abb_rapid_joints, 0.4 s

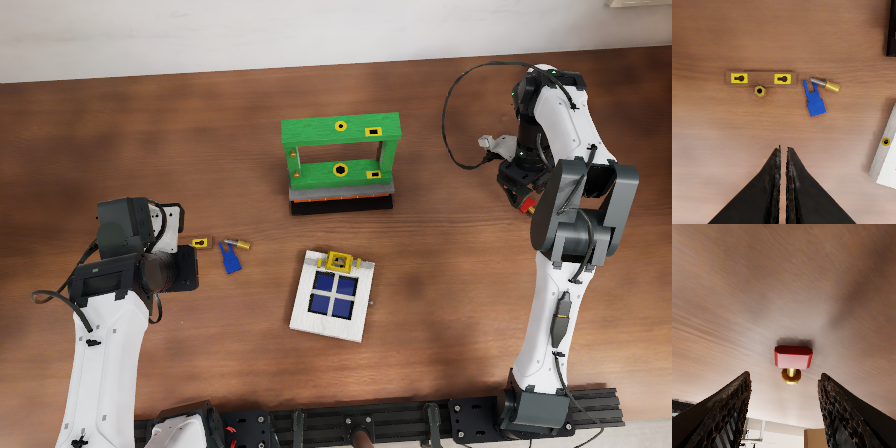R joints -10 143 121 -86 12 -42, 398 -355 43, -33 -16 -93, 55 -83 -5, 53. L joints 8 71 51 -50 2 7, 265 281 141, 35 0 -94, 1 -100 0, 4. Camera 27 34 909, 36 -2 -93, -6 -100 -1
T_ROB_R: MoveAbsJ [-9.9,143.0,121.1,-86.0,12.4,-41.6], vmax, fine, tool0;
T_ROB_R: g_MoveTo 53.5;
T_ROB_L: MoveAbsJ [8.0,70.9,50.5,-49.7,2.2,7.2], vmax, fine, tool0;
T_ROB_L: g_MoveTo 3.7;

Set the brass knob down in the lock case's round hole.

T_ROB_R: MoveAbsJ [-10.3,142.9,121.1,-84.5,14.1,-40.4], vmax, fine, tool0;
T_ROB_R: g_MoveTo 54.4;
T_ROB_L: g_MoveTo 2.6;
